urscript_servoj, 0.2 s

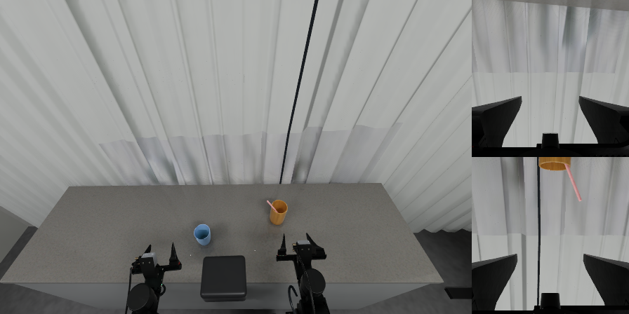R joints 0 3 1 0 2 0, 248 -258 287, 100 -6 -7, 5 100 -4, 84. L joints 0 3 2 -1 1 -2, 245 251 287, 100 0 -6, 0 100 -5, 84. Camera -48 -29 1043, 70 -3 -71, -6 -100 -3
servoj([-0.0022, 0.0578, 0.0221, 0.0047, 0.0405, -0.0067]) # right
rq_move(0) # right
servoj([-0.0038, 0.0486, 0.0272, -0.0207, 0.0100, -0.0391]) # left
rq_move(0) # left

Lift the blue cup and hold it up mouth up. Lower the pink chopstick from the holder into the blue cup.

servoj([-0.0140, 0.2387, 0.0390, 0.1358, 0.0090, -0.0438]) # right
rq_move(73) # right
servoj([0.0424, 0.2347, 0.0270, 0.1521, 0.0944, -0.0235]) # left
